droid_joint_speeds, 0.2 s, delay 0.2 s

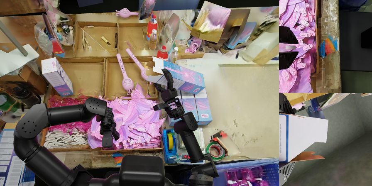R joints -18 -22 20 -99 38 -2 4, 642 -85 309, 88 43 21, 2 -47 88, 86. L joints 43 136 35 -125 8 -24 -54, 278 158 158, -11 -10 -99, -6 99 -10, 18. Camera 35 4 1282, 43 2 -90, 5 -100 1

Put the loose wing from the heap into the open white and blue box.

[0.00, 0.00, 0.00, 0.00, 0.00, 0.00, 0.00, 0.35, -0.13, -0.43, -0.04, 0.24, 0.74, 0.48, -0.28, 1.00]
